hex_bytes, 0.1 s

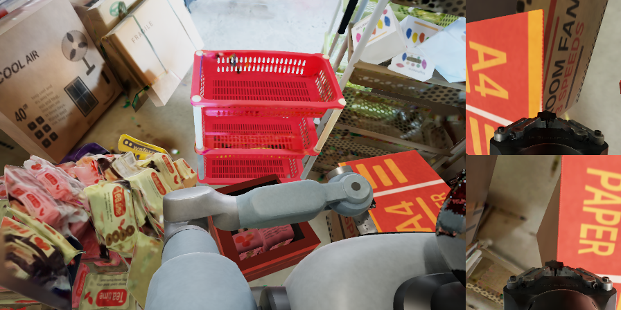R 749 763 452, -18 98 11, -92 -13 -37, 0. L 441 771 360, 52 82 25, -81 56 -15, 0. Camera 1227, 5 81 58, 100 -6 0

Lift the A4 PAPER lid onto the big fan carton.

8077FF81E800800800FFF80A814818800800800FFF
